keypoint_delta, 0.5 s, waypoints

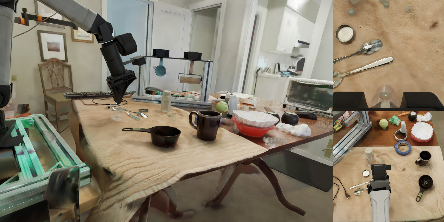R -175 149 690, 35 92 19, 46 1 -89, 14. Camera 232, 2 25 97, 100 -8 0

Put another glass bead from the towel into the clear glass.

R504519503491507488485506498
